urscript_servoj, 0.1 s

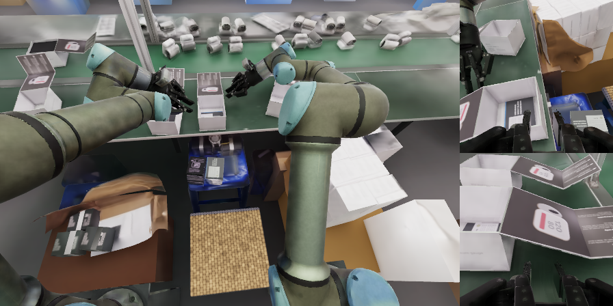R joints 81 -34 58 -104 -41 77, 816 -88 50, 0 77 -64, 100 0 0, 30. L joints 74 -64 99 -145 -131 -102, 630 84 164, 6 -70 -71, -98 11 -19, 29. Camera 74 9 737, 51 -8 -86, -10 -99 4
servoj([1.4224, -0.5886, 1.0116, -1.8134, -0.7166, 1.3437]) # right
rq_move(169) # right
servoj([1.2942, -1.1151, 1.7285, -2.5308, -2.2871, -1.7819]) # left
rq_move(170) # left

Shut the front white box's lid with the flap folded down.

rq_move(168) # right
servoj([1.2968, -1.0126, 1.7035, -2.5917, -2.3674, -1.9180]) # left
rq_move(169) # left
